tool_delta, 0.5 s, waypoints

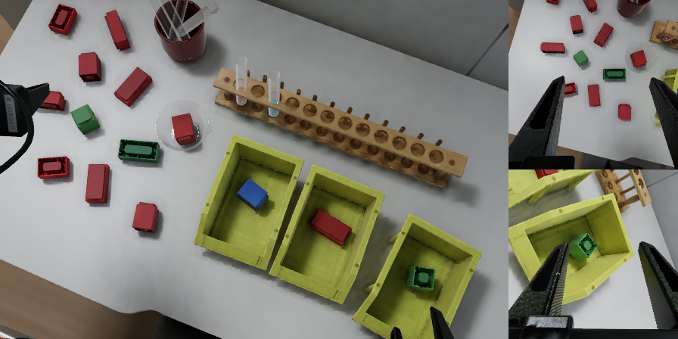R 207 773 15, 0 48 88, 62 -69 38, 55. L -269 598 269, 13 76 64, 99 -7 -11, 67. Camera 937, 0 96 28, 100 0 0

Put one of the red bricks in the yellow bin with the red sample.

R523404561519505461491 L523480641510470489488
